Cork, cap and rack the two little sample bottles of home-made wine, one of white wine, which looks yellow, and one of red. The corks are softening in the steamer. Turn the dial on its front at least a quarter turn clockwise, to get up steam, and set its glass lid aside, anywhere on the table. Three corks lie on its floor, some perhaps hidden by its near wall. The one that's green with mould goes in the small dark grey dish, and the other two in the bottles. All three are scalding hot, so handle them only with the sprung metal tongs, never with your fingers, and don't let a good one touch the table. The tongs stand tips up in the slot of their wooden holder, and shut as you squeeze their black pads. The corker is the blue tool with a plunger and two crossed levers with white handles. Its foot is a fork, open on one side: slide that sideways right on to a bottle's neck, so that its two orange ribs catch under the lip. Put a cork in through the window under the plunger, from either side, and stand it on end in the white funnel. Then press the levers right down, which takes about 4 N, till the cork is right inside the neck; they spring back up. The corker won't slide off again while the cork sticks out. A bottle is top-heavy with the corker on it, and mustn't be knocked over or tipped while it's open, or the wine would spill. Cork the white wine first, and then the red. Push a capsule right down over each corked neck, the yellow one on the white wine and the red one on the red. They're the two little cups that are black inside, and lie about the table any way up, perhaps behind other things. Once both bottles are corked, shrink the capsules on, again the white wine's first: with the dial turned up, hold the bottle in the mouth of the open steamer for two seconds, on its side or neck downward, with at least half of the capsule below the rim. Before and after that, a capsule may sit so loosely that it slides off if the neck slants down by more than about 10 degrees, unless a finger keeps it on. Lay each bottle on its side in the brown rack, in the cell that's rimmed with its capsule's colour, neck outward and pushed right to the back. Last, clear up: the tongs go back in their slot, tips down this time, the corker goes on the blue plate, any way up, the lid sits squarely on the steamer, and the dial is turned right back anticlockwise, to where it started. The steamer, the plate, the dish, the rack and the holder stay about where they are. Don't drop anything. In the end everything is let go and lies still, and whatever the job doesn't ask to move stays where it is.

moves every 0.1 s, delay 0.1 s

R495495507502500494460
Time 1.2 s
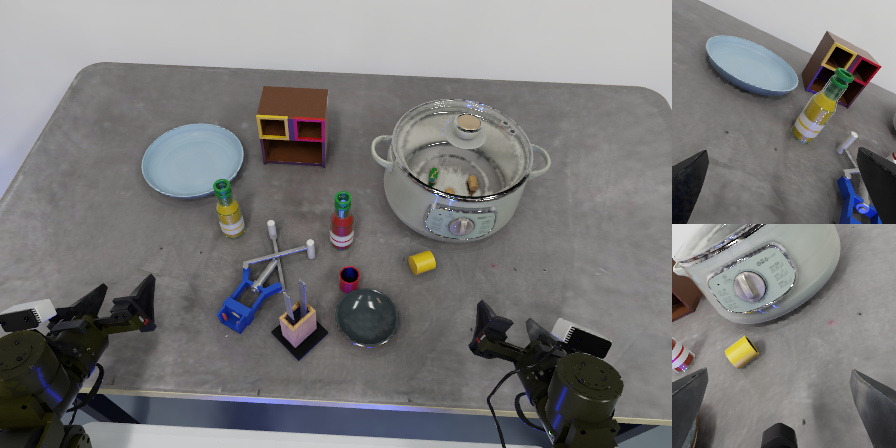C554 R561659326487536592587549493088 L427653334520523595589455492088

R489490514504500488460
R489485522508502484469
R491480527510504483487
R491483533510505484500
R491487535509505486500
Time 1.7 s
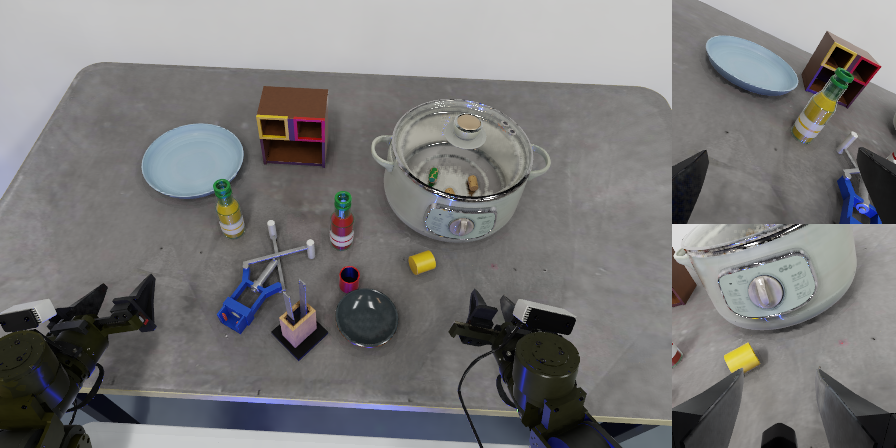C554 R556658333494536593595530495043 L427653334520523595589455492088

R494488527508503490500
R496492522508502492500
R496499519507501492500
R496500517506500493500
R497497514506500495500
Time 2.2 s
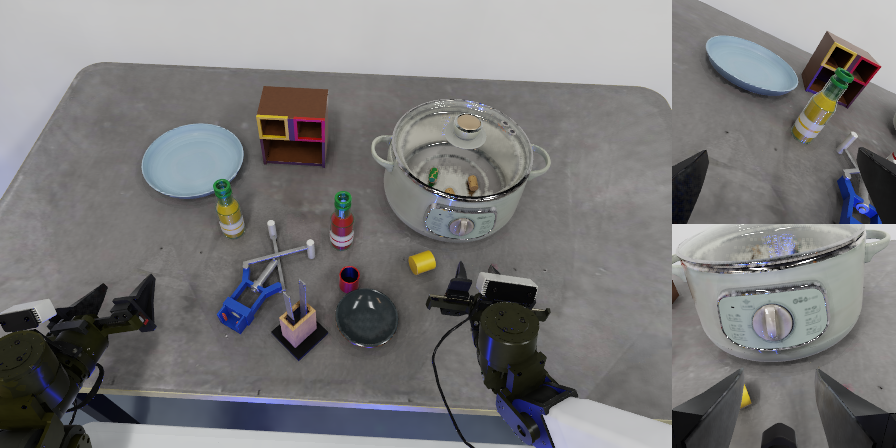C554 R553657344502529596599514494043 L427653334520523595589455492088

R498498512505500495500
R499499509505501495500
R499500508505502495500
R498500507506503494500
R498500507506503494500
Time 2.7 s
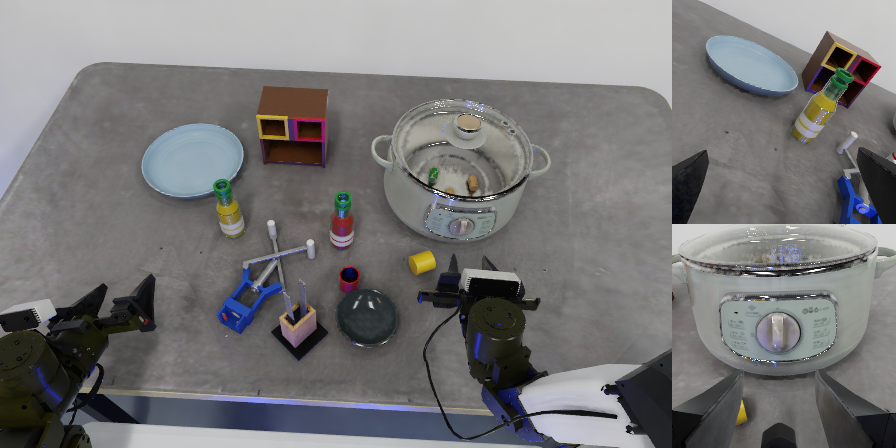C554 R552659349504523597600506494043 L427653334520523595589455492088

R499499506506502495500
R500498503504501497500
R501498501
hold
R501502500
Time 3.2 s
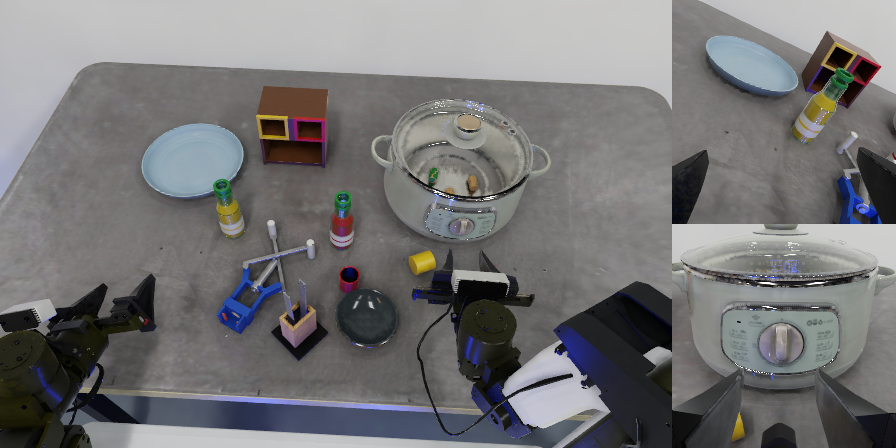C554 R551658351507517598600501493043 L427653334520523595589455492088

R501502500
R501503500
R501503500
hold
hold
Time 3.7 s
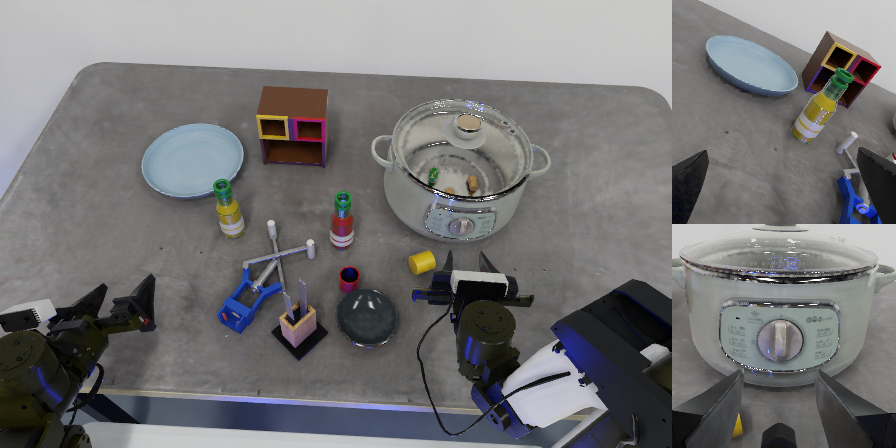C554 R551659351507518598600500493043 L427653334520523595589455492088

hold
R500502510
R500503517
R499503517
R498502514
R499502512
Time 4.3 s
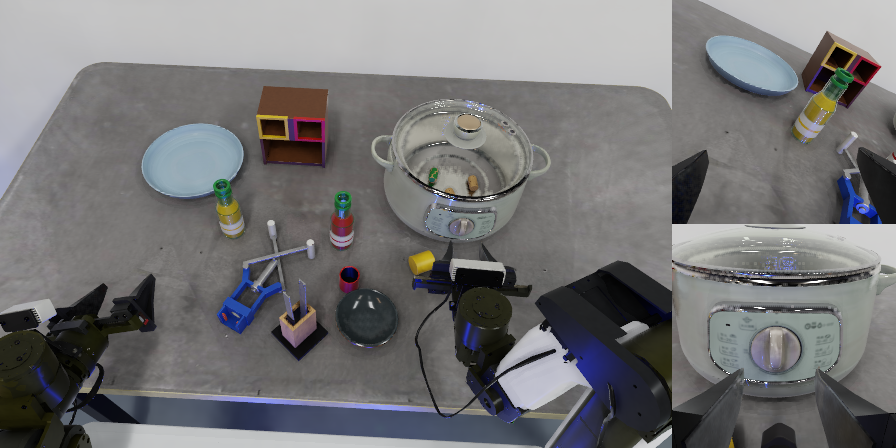C554 R552660357509518598600500491043 L427653334520523595589455492088

R498502510
R498501508
R498501507
R499502507
R499503508
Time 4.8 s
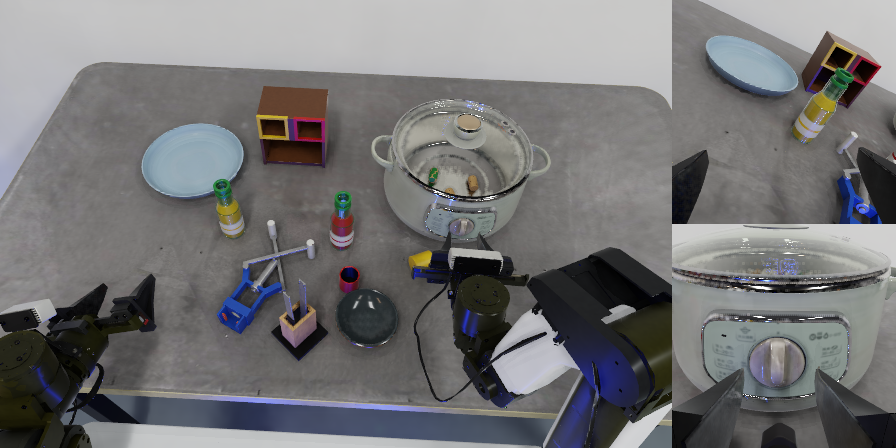C554 R553661361509517598600500491043 L427653334520523595589455492088

R499502507
R498502503
R498501501
R498501500500499500494
R498501500500499500494
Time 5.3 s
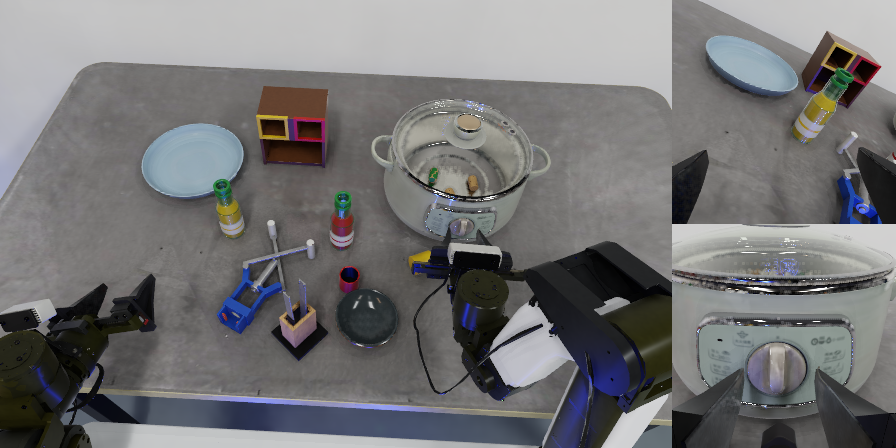C554 R553661362509517598600500491042 L427653334520523595589455492088

R499501500500499500488
R499501500499499500488
R499501500500500500488
R499501500500500500488
R499500500500500501488
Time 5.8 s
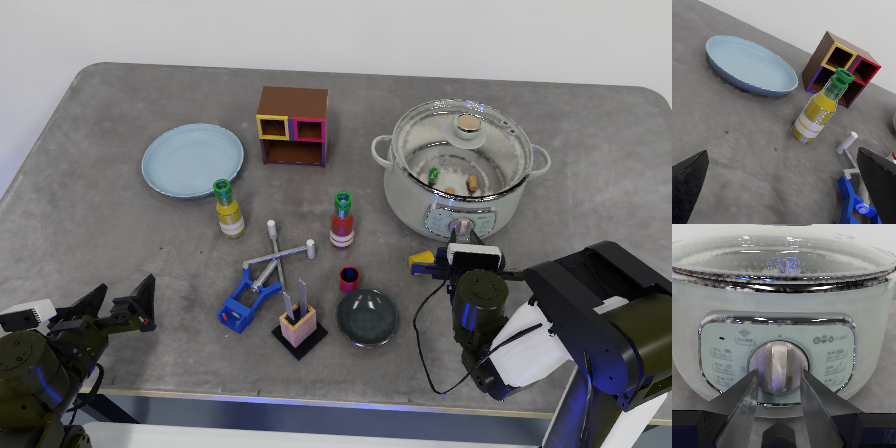C554 R552661362508518598600500492022 L427653334520523595589455492088

R499499500500500501489
R500500500500500500491
R500500500500500500492
R500499500500500500495
R500500500500500500504
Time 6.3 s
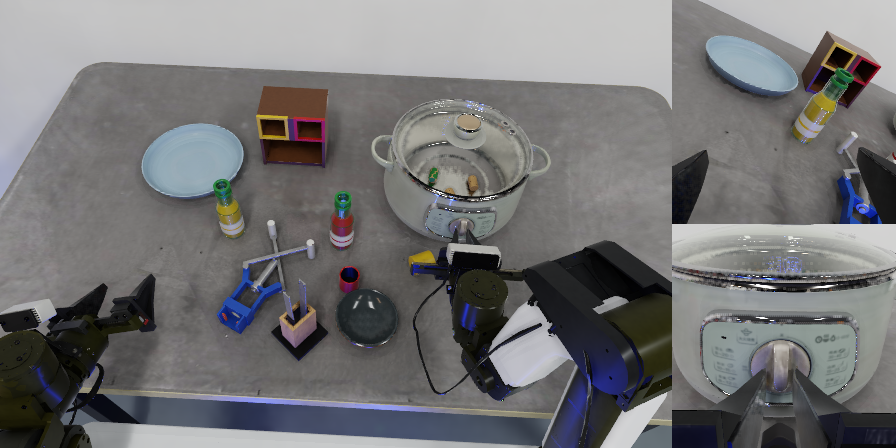C554 R552661362508518598600500492015 L427653334520523595589455492088

hold
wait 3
R500499500501503518500
R500500500502506535500
R500500500502507545500
R500500500502508547500
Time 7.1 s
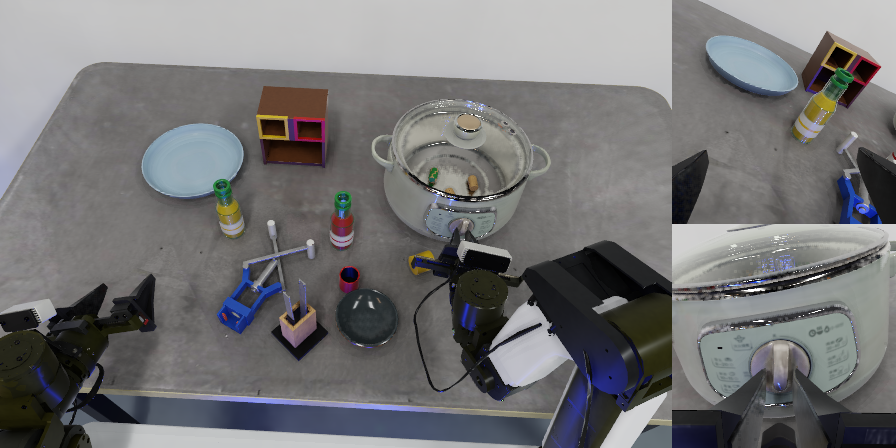C554 R552661362508517598596527488015 L427653334520523595589455492088

R501500500502508548500
R501500500502508548500
R501500500502507548500
R501500500502508548500
R501501500501508548500
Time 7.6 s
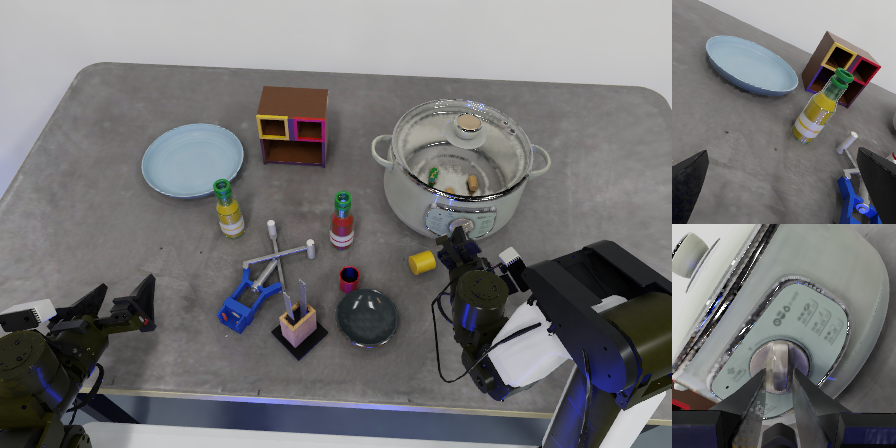C554 R552662362508517598543588482015 L427653334520523595589455492088

R501501500501508548500
R501501500501508548500
R501502500501508548500
R501502500501505531500
R501502500500502513500
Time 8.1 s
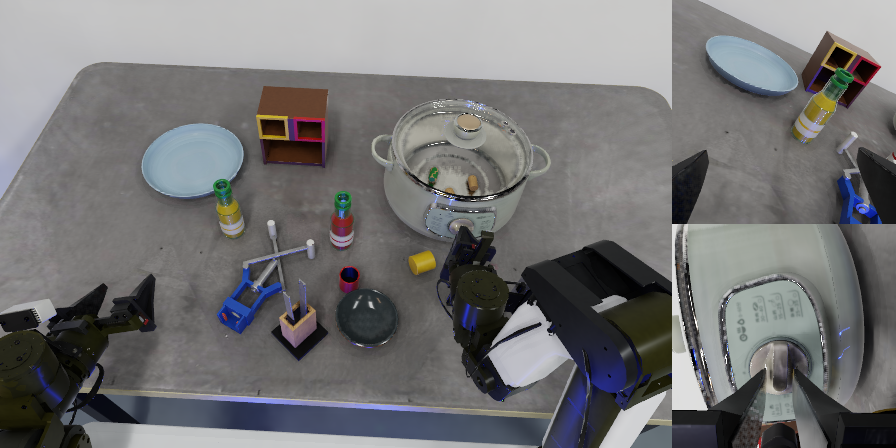C554 R552662362508517598479597485015 L427653334520523595589455492088

R501501500500501503500
R501502500
hold
hold
hold
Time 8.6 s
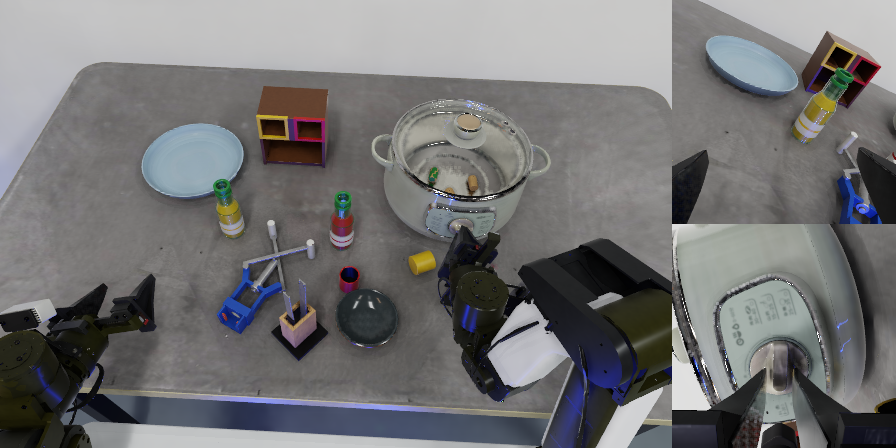C554 R551662362508516598472595487015 L427653334520523595589455492088

R501502500499500499528
R501501500499500499528
R501501500499500500518
hold
hold
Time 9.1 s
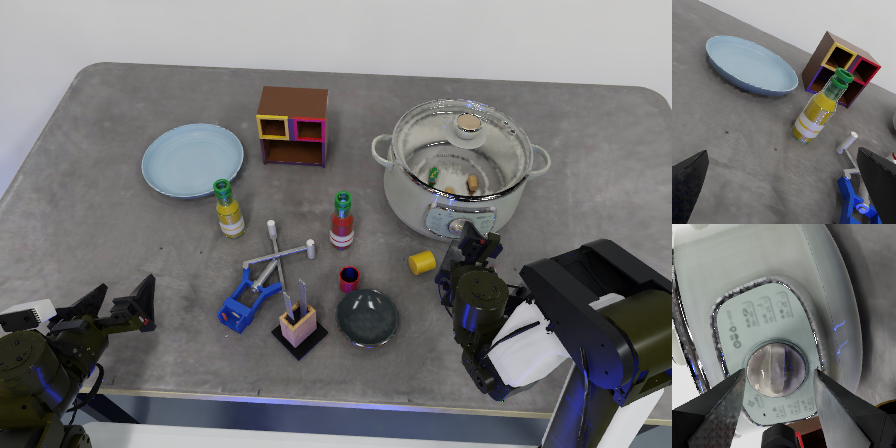C554 R552663362508517598472595486041 L427653334520523595589455492088

hold
hold
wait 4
R498495487499499497500
R497489474498497495500
R497484481496495488525
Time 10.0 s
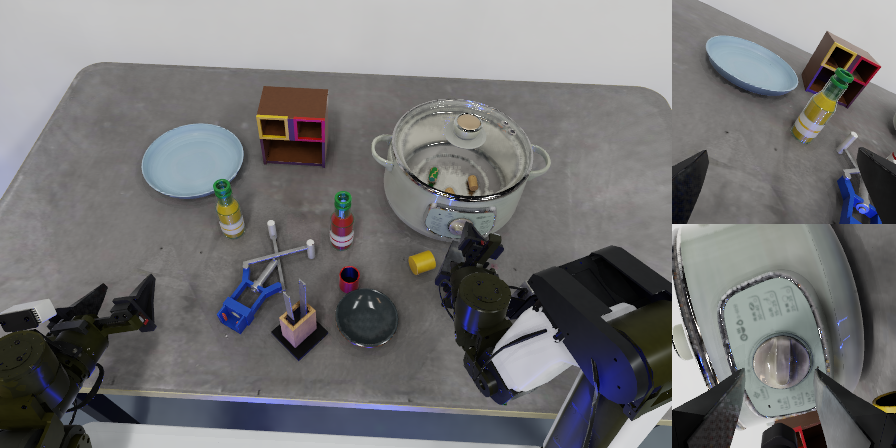C554 R551660359506517598473595486042 L427653334520523595589455492088

R496483495493493483525
R495485502490491480513
R495487504489490479500
R496489505489489479500
R496488506490489479500
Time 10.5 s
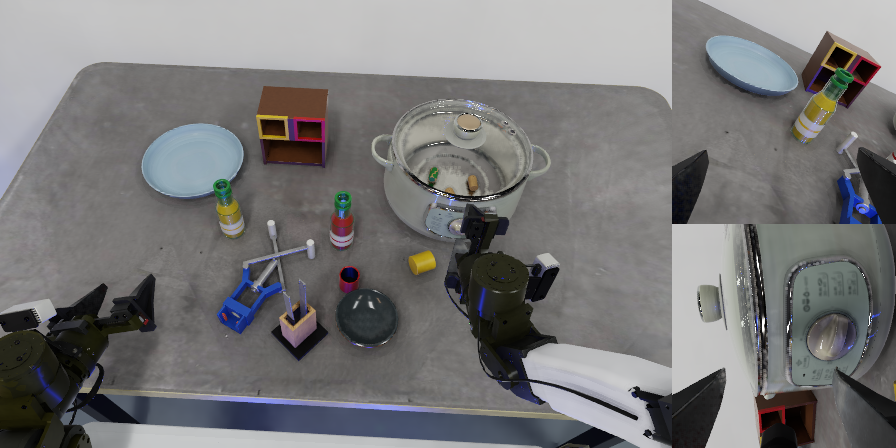C554 R549649359499527596501596473066 L427653334520523595589455492088

R497488507490489480500
R497488508490489480500
R498489509490489480500
R499489510490489481500
R501490512490489481500
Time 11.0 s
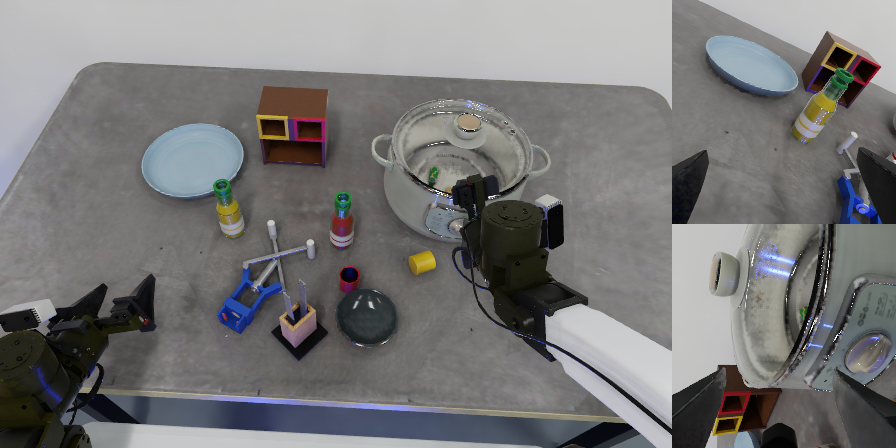C554 R548642363493542591529588462066 L427653334520523595589455492088

R501491512489489481500
R501492513489489481500
R502493514490489482500
R503494516490489482500
R504493516490489482500
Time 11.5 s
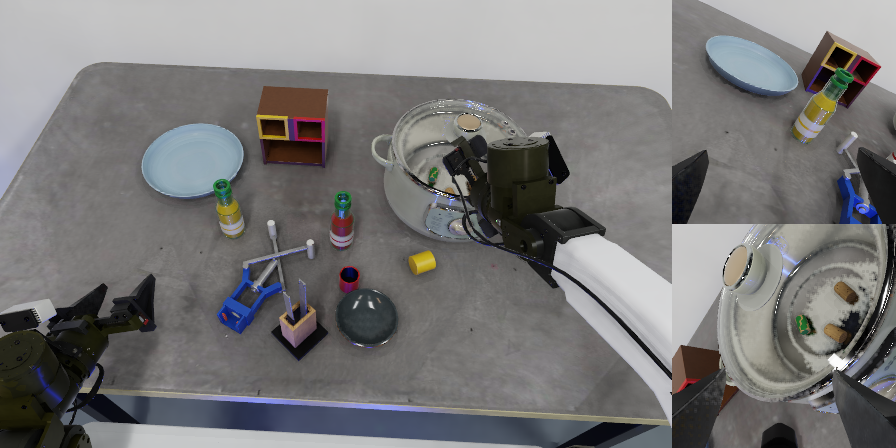C554 R549636370492559581557569455066 L427653334520523595589455492088

R504493517490489482500
R504494517490489482500
R504494517490489482500
R504494516490488482500
R505493516491489481500
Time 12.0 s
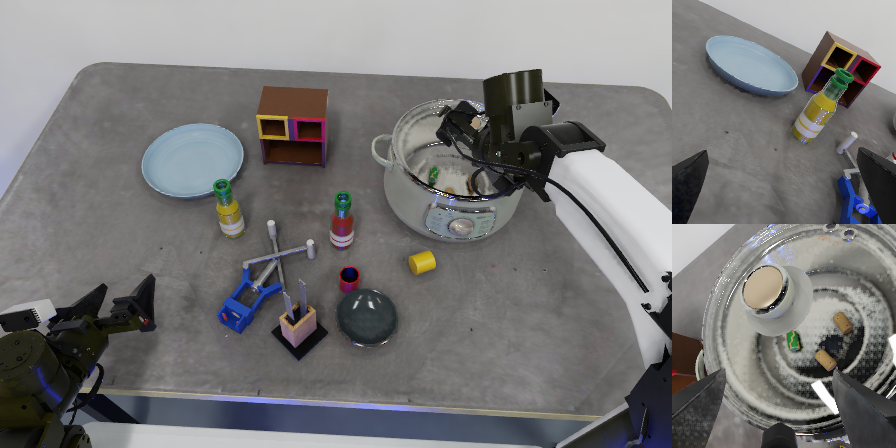C554 R551632380496573568579544458066 L427653334520523595589455492088

R506493516491489481500
R505497509494493487500
R504497508494493487500
R504492513494491485500
R503490516493489482500
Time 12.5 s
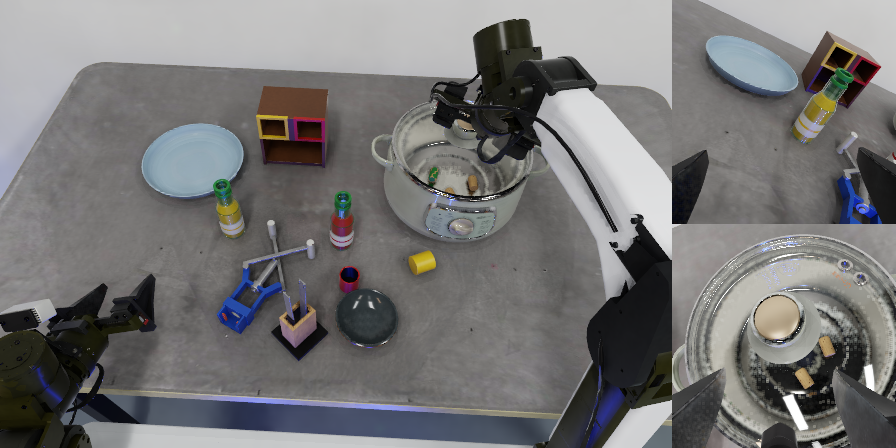C554 R553628387503581559592520467066 L427653334520523595589455492088

R503491514492488481500
R502497507494493487500
R502502501496497493500
hold
hold
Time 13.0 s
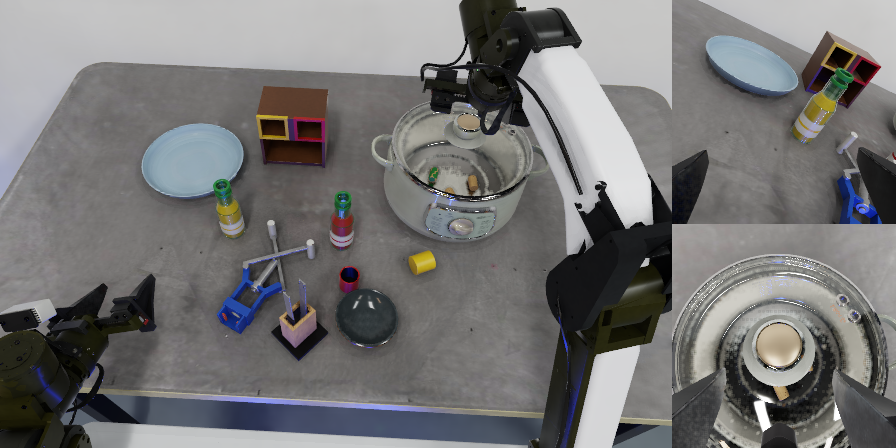C554 R553625391511585552597501477066 L427653334520523595589455492088

hold
hold
hold
hold
hold
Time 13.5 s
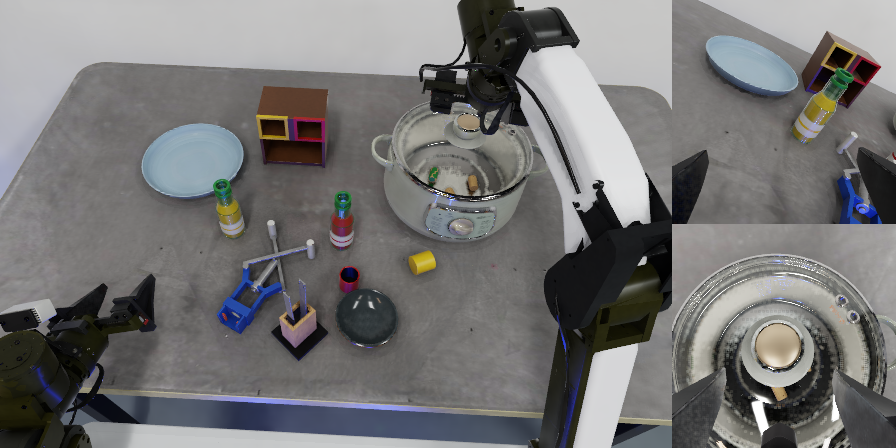C554 R553625391512585552597500477066 L427653334520523595589455492088

hold
R501508505
R501517510
R501515508
R502514508
R502513508
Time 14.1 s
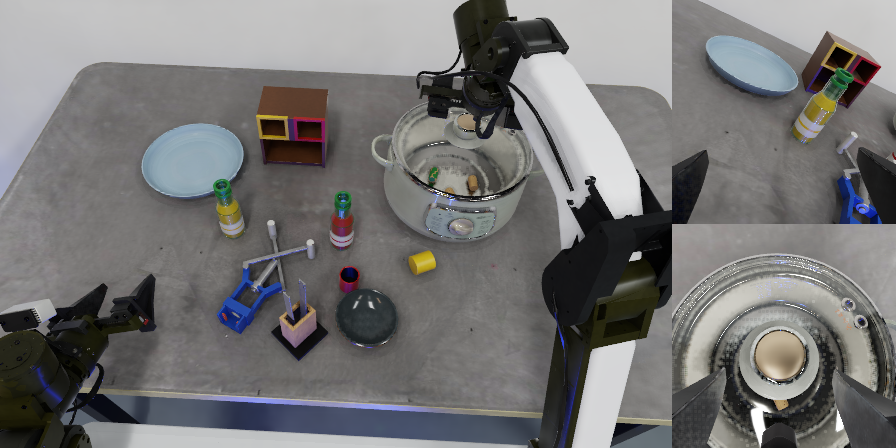C554 R554629394512584552597500477066 L427653334520523595589455492088

R502514508
R501513506
R501510505
R501509505
R501507503
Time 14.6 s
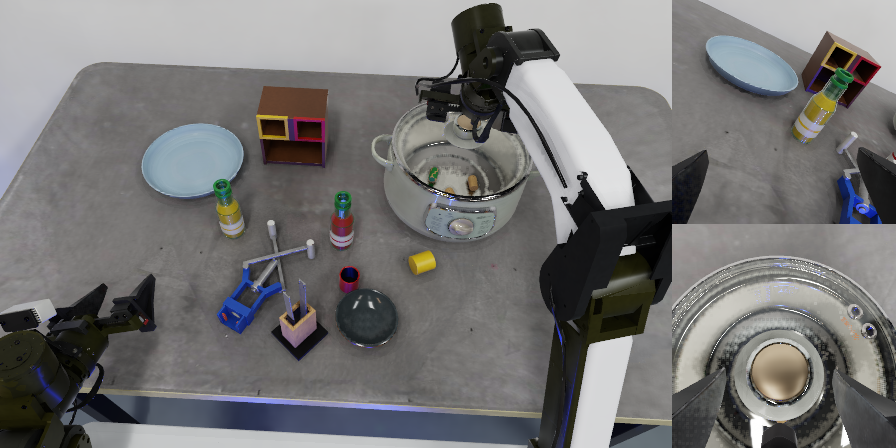C554 R554634397513584553597499477066 L427653334520523595589455492088

R500508502
R500509503
R501509504
R501507502
R501505501
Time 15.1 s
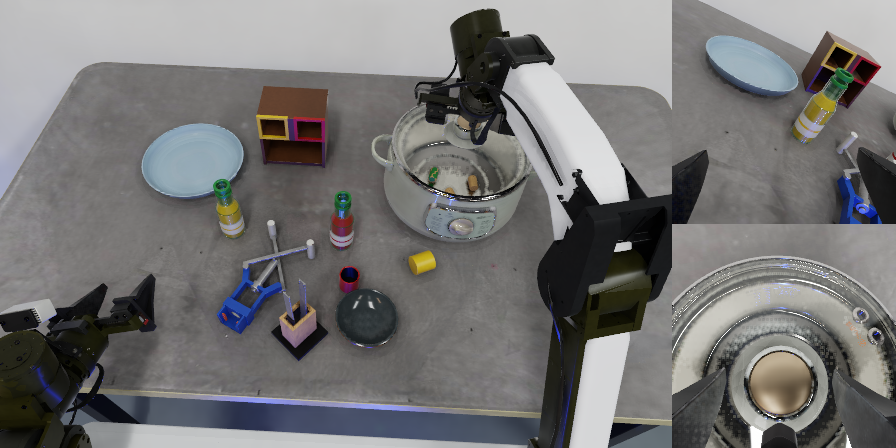C554 R555637399513584553597499477066 L427653334520523595589455492088

R500503500
R500503500500500501460
R500502499500500501460
R500502499500500501460
R500501499500500501460
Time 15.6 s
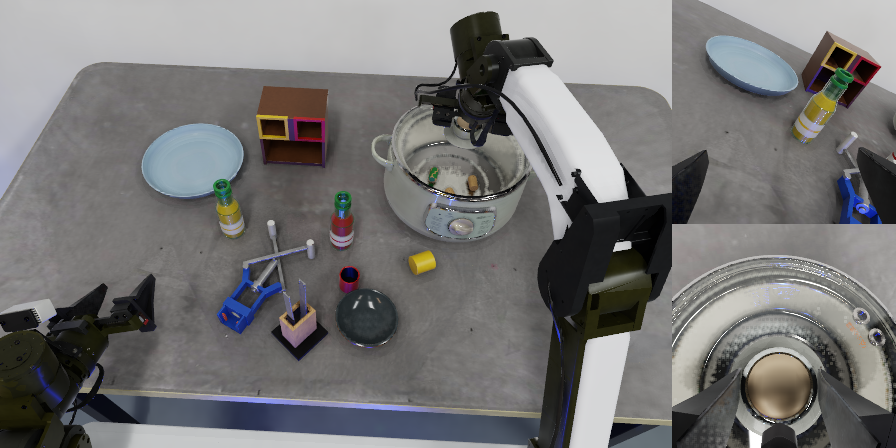C554 R555637399513584553597499477046 L427653334520523595589455492088

R500501499500500501460
R500501499500500501460
hold
hold
hold
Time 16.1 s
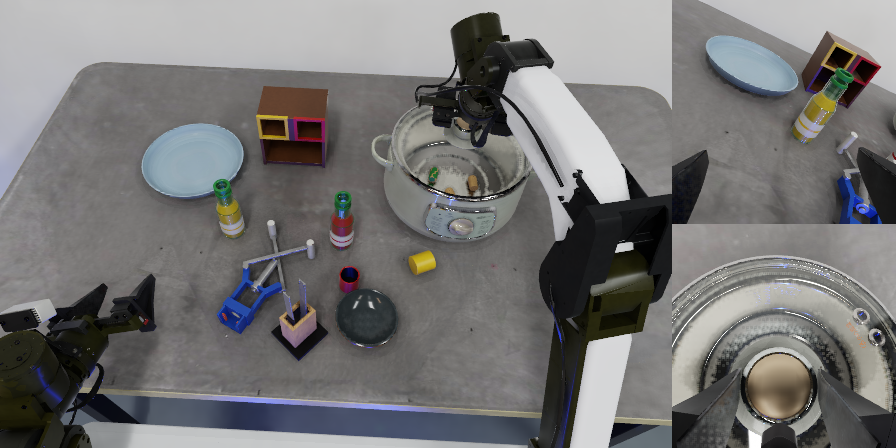C554 R555637399513584553598499478046 L427653334520523595589455492088

hold
R501485500 L508498500494503496463
R502471499 L516496499488505492463
R514470492503503501490 L518493499487505491477
R525472487508505501490 L516494500488504492495
R530474489511506500490 L513496500489503493500
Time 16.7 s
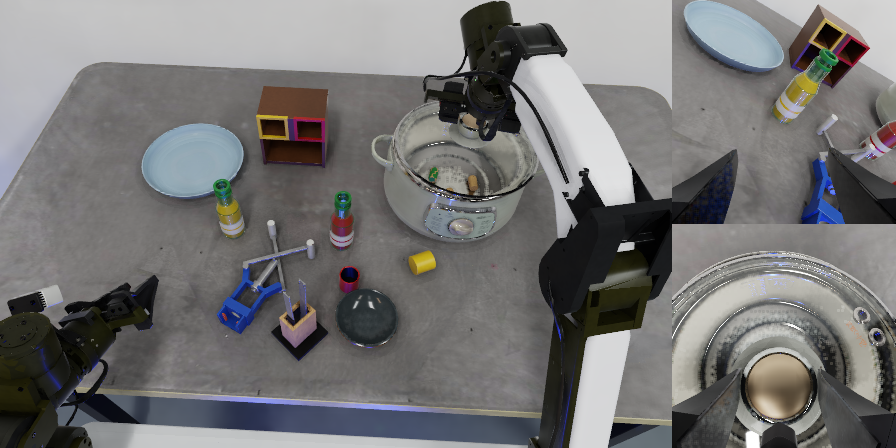C554 R558634395511587549597502476046 L433652333529534589585447493052

R532474493513507500490 L512495500489502493500
R530475493513507500490 L513495499488502494500
R531477491512507500490 L514495499488502494500
R532478490510507499490 L513496499488502495500
R532479490510506499490 L513496500488501495500
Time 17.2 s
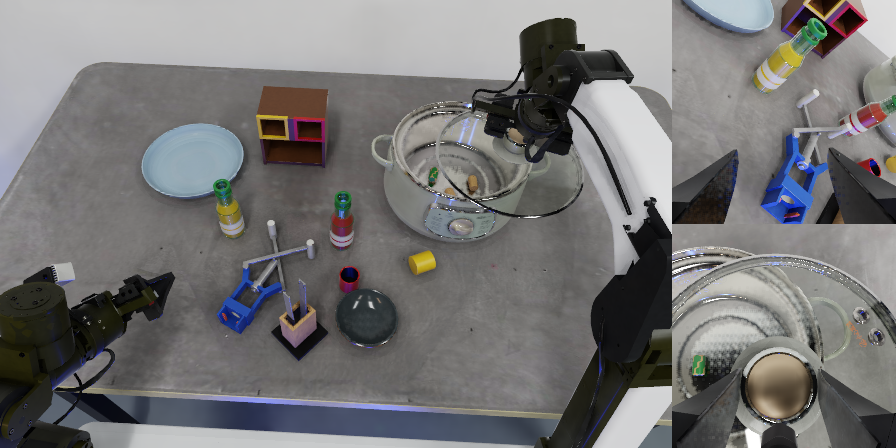C554 R573632385515584552593505465046 L440651332537548580579439500052

R532480489509506499490 L514496500487501495500
R532482489508506498490 L514495500487501496500
R531483489507506497490 L513495499487501496500
R531484489507506497490 L513496499487500497500
R532486489506506497490 L515496499486500497500
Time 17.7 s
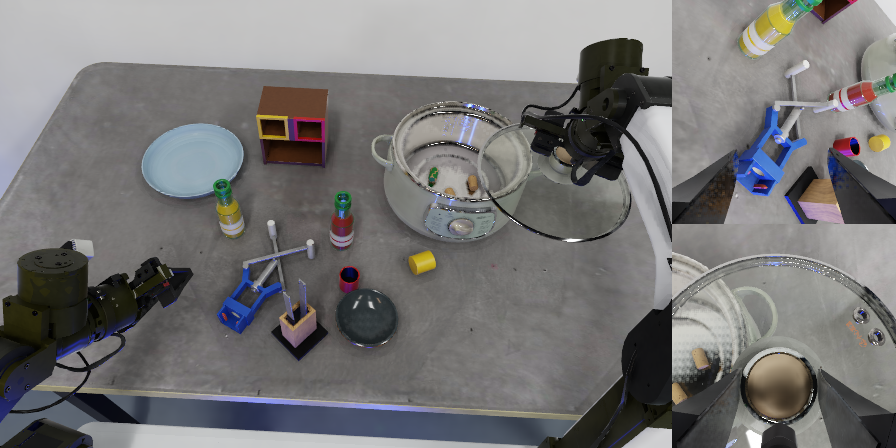C554 R588632374521584550588506453046 L447649332543561567576435510052

R533487489505507497490 L515495499486500498500
R533489489504506497490 L514496499487499498500
R532493488503506497490 L513496499487499499500
R531497488501505497490 L513496499486498500500
R531498488501505497490 L514496499486498500500
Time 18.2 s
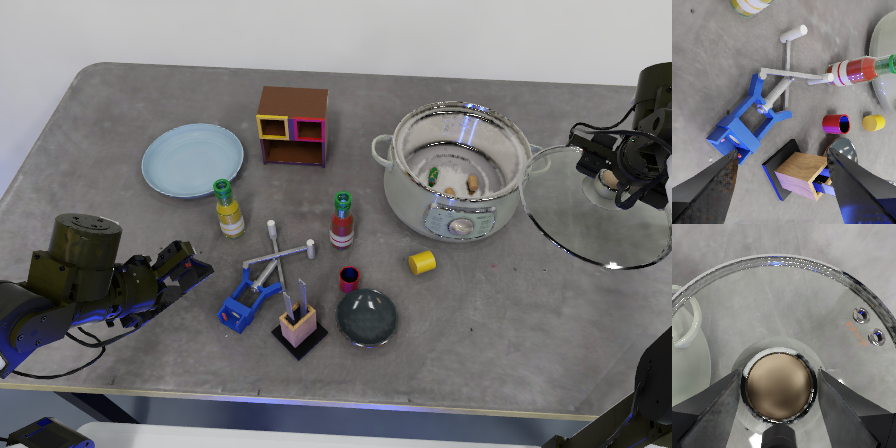C554 R605635363527586543581505441046 L455646331545574550574438525052

R529503491501504497490 L514496499486498501500
R528508494501503496490 L514496499486497502500
R527510497501501496490 L513496499486497502500
R522515505503499496490 L513497499486496503500
R517520510504496495490 L514497498486496503500
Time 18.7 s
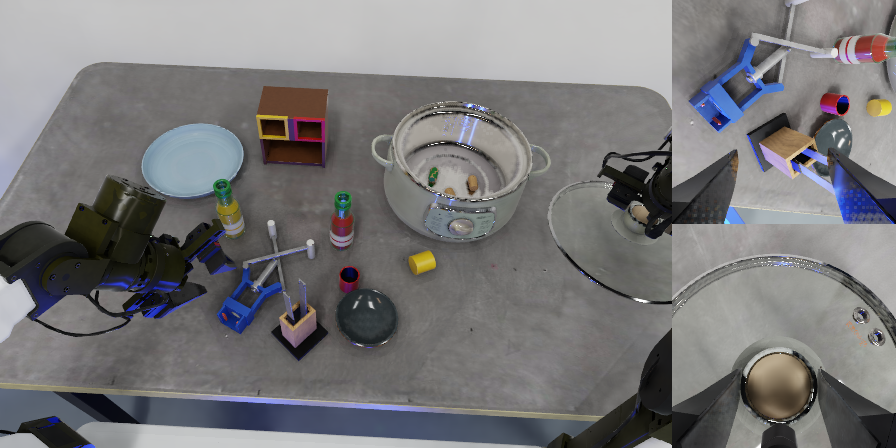C554 R616646355528589535577501436046 L463644330542584533575447540052

R512521515505495495490 L514497498486496504500
R507519520507493494490 L513496498486496505500
R504519524509493493490 L513496498487496505500
R502517527509492493490 L512497498487495506500
R502514524509494494490 L515497498485494508500
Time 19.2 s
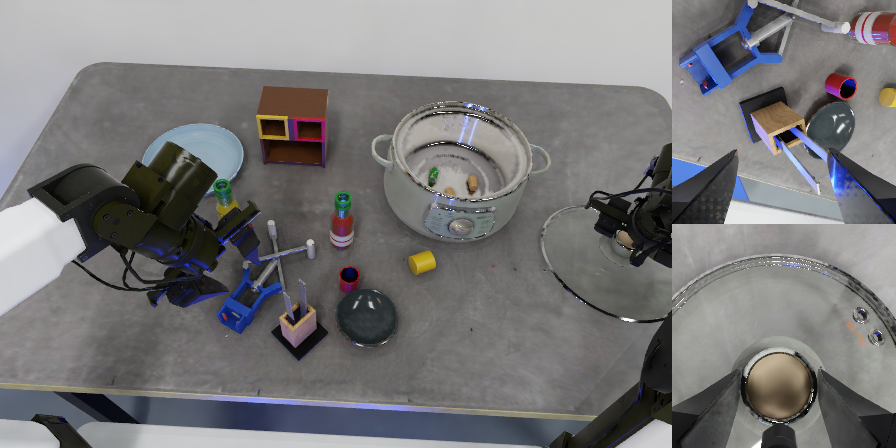C554 R617662357526589537581501441046 L471642330537591518576460551052

R503511520508495495490 L517496497484493509500
R504501516507497495490 L510499497489495507500
R504496514506498495490 L508499497490495508500
R503496511505498496490 L510497498489495509500
R502498511505498496490 L510498498489495509500
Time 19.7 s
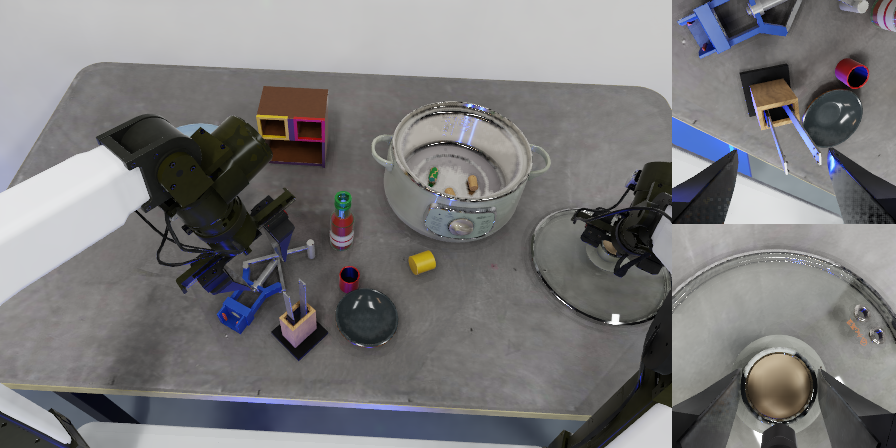C554 R618670360527587542583501444046 L480639329525597501575480563052

R501496509504499497490 L503500497492496506500
R500496509503499498490 L502500497494496506500
R499497508503499498490 L504500498494497506500
R499498508503498498490 L505501498494497506500
R499499507502498499490 L503501498494497506500
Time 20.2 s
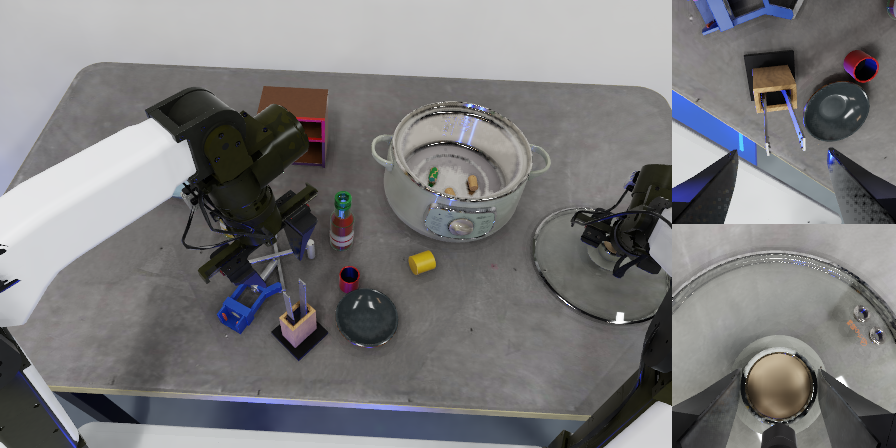C554 R619671361529585543583500444046 L483638329519598494573490567052

R498500506 L503500498495497506500
R498501505 L503500498495497506500
R498501504 L501501498495497505500
R497501504 L498502498497498504500
R497501503 L497502498498499503500
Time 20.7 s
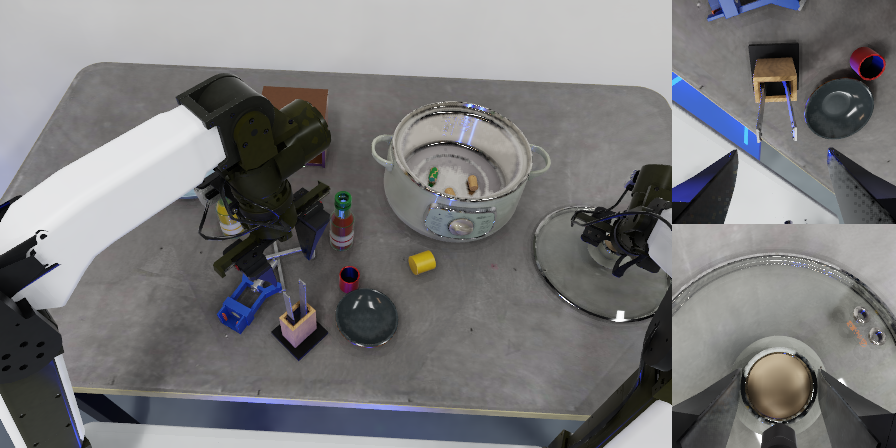C554 R619671362530585544583500444046 L486637329514598489571497570052

R497501503 L498502499498500503500
R497501503 L498502499
R497501503 L497503499
R497501502 L498501499
R497501501
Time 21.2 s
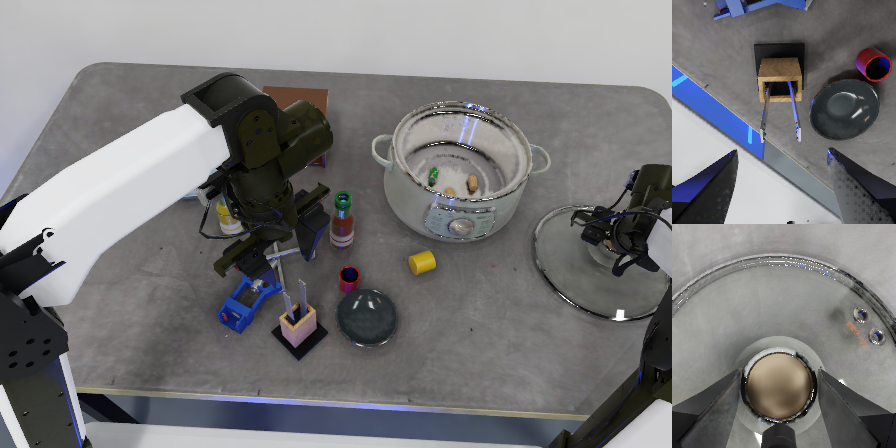C554 R619671363530584545583500445046 L485638328513598488571500570052

R497501500
R498501500
R498501500
hold
R498500500500500500521
R498501499500500500521
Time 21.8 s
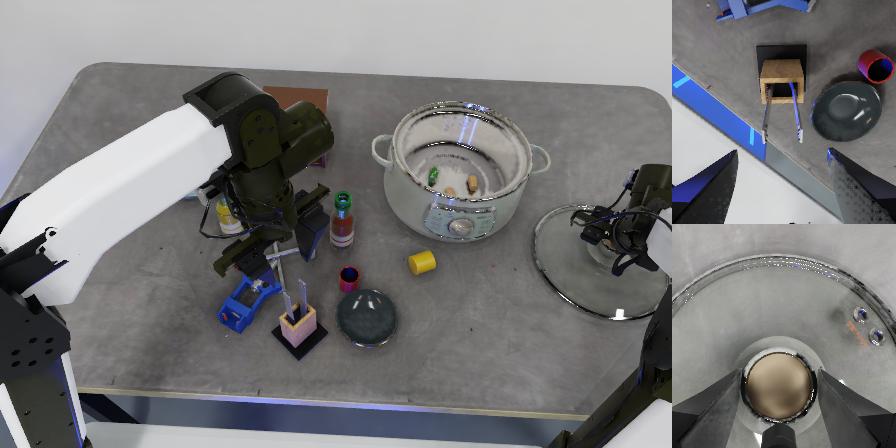C554 R619671363530584545584500445048 L485638328512599488571500570052

R500500499500500500518
R507496499500502498500
R507496499500502497500
R506496500501502497500
R504496501
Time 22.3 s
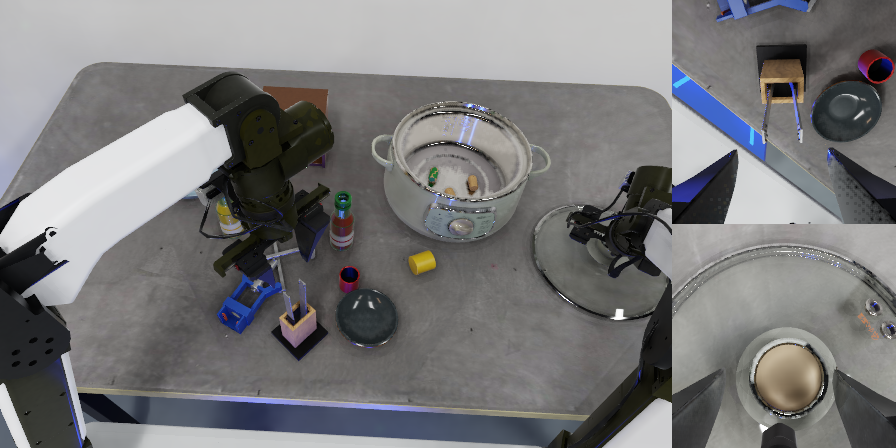C554 R617672363527585545584501446066 L485638328511599488571500570052

R502497501
hold
hold
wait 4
L501510499501499500500
L503520497
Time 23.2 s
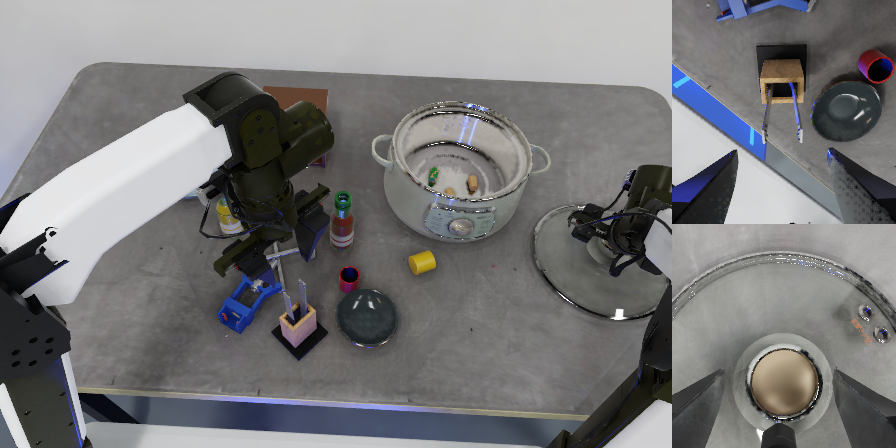C554 R618671363529584546584501445066 L485639328511599488571501570052

L503516498
L503513500
L502513500
L503514499
L503512499
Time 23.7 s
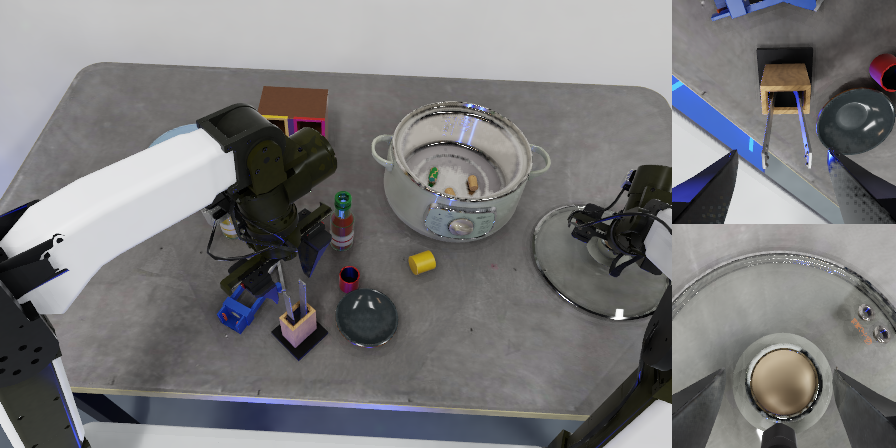C554 R618671363529584545584501445066 L486646327511599488571501571052

L502509499
L501508499
L501505500501499500500
L501505500
L501507500
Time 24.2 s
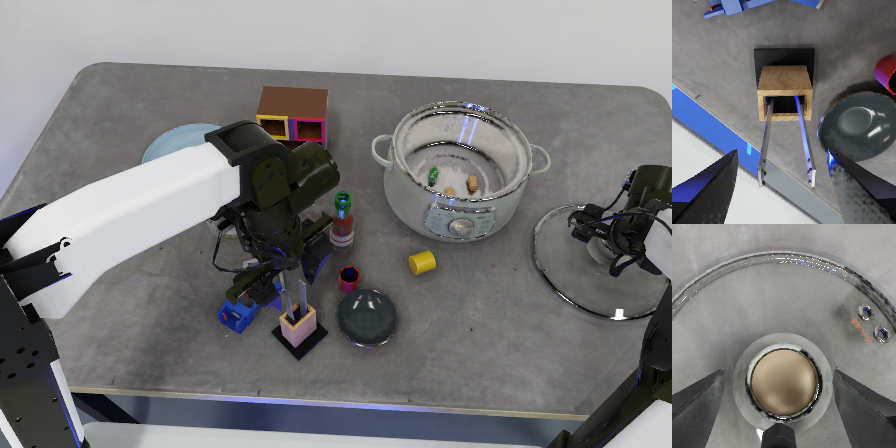C554 R618671363529584545584501445066 L486650326511599488570501571052

L501508499
L501505500
L500502500
hold
L499501500500500500492
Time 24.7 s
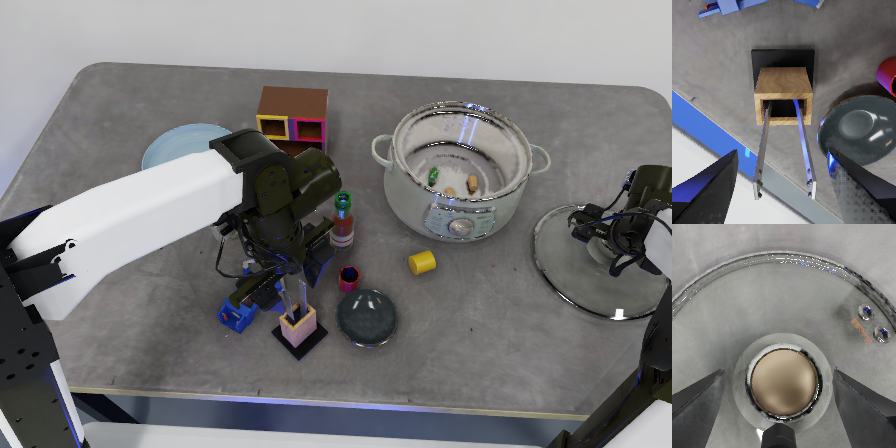C554 R618671363529584545584501445066 L487652326511599489570500571052

L500501500500500500492
L500501500500500500484
L499500500500500500484
L499500500500500500484
L500500500500500500484
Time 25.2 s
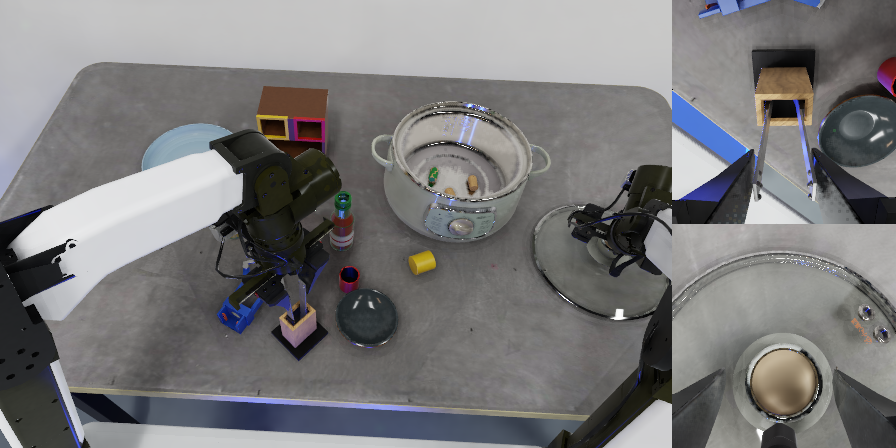C554 R618671363529584545584501445066 L487653326511599489570501571029

L500500500500500500484
L500500500500500500487
L500500500500500500489
L500500500500500500492
L500500500500500500493
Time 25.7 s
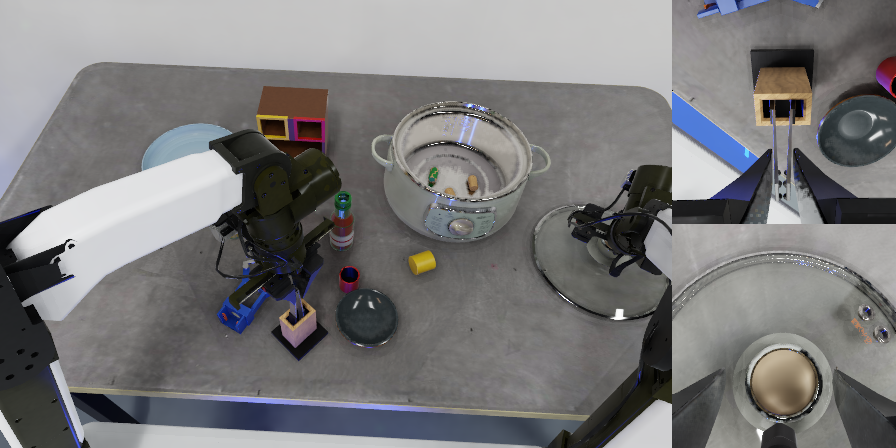C554 R618671363529584545584501445066 L487652326511599489570500571010

L500500500500500500495
L500500500500500500495
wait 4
R496484494 L499485498501500499491
R492469487 L498471497503500498491
R487462483498496501500 L497460497504500497491
R483464483496491502500 L497460496503500497491
R479478486494484503483 L499471497502498495491
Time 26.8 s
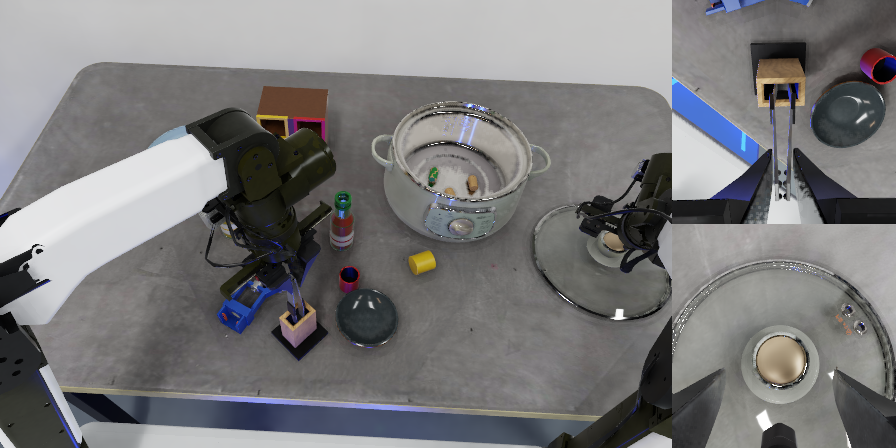C554 R615658358528584546585500448066 L486640326515599493570494571010

R478489489493480503483 L501481499501495492491
R478495490494478503490 L505488501500493489491
R478493491495478503500 L508492502500492488491
R479492492497477503500 L510495503500492487491
R478492492497477503500 L511496503501491486491
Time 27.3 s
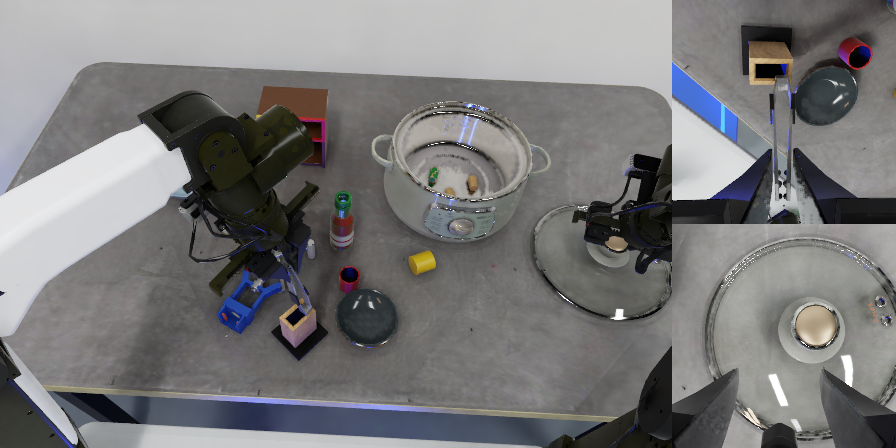C554 R605654354509589544597501477049 L487635326528596497561485578010

R478491492498477504500 L511496504501491486491
R477491492499477504500 L512496505500492485491
R476491492500477505500 L512496506500493484491
R476491492501477505500 L512496505500493484491
R476490491502477505500 L512494505500493484491
